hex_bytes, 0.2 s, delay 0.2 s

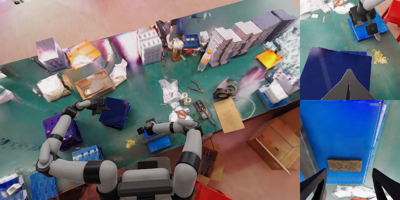R 32 1288 306, 19 98 8, -36 -1 93, 65. L -262 1045 365, 74 67 -2, -3 0 -100, 0. Camera 1354, 0 92 38, 100 0 0

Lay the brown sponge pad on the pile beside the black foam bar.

8007FE802800800800436800800800800800800FFF
